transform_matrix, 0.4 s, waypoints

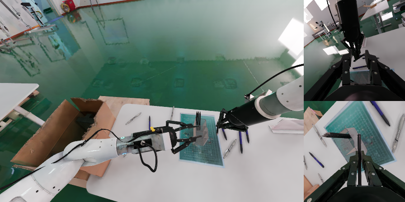R 543 -158 178, 22 24 -94, -47 -82 -32, 8. L 435 -42 286, 43 -90 -10, -82 -34 -46, 31. Camera 215 21 707, 61 26 -75, 25 -96 -12
right matrix: 0.855 -0.468 0.224 0.543 -0.514 -0.822 0.243 -0.158 0.070 -0.323 -0.944 0.178; gripper: 0.008
left matrix: -0.384 -0.819 0.427 0.435 -0.281 -0.337 -0.899 -0.042 0.880 -0.465 -0.101 0.286; gripper: 0.031

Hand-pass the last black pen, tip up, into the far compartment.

right matrix: 0.831 -0.539 0.138 0.513 -0.551 -0.765 0.334 -0.129 -0.074 -0.353 -0.932 0.208; gripper: 0.000
left matrix: -0.433 -0.805 0.406 0.426 -0.284 -0.306 -0.909 -0.039 0.855 -0.509 -0.096 0.291; gripper: 0.032
